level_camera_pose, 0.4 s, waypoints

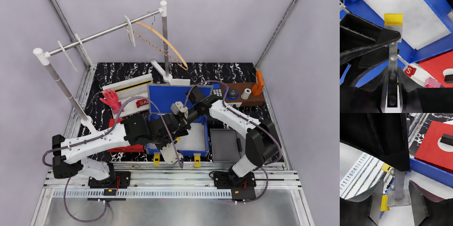R 8 758 336, -84 25 -47, -46 10 88, 40. L -18 721 327, 37 88 28, -75 47 -46, 13. Camera 947, 0 86 50, 100 0 0
R502689334416525453454510588040 L495680332537588528425547454013

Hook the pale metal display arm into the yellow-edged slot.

R503689333416525452453511587041 L495679332539588529425548454000
